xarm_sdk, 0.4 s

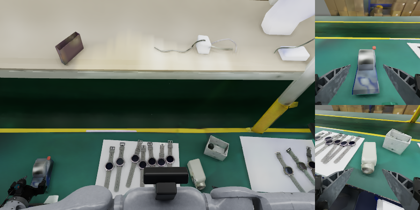R 151 -233 84, 75 18 -64, 24 -97 0, 72. L 214 545 86, 82 3 -58, 3 -100 -1, 82. Camera -104 54 1165, 56 -6 -83, -3 -100 5
right.set_servo_cartesian([151.2, -232.6, 84.4, 179.6, -50.1, 14.3])
right.set_gripper_position(737)
left.set_servo_cartesian([213.7, 544.7, 86.2, -179.4, -54.8, 1.5])
left.set_gripper_position(843)

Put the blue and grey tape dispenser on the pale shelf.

right.set_servo_cartesian([151.2, -232.4, 84.5, 179.8, -50.1, 14.2])
right.set_gripper_position(746)
left.set_servo_cartesian([238.9, 547.6, 61.7, -179.4, -54.8, 0.4])
left.set_gripper_position(847)
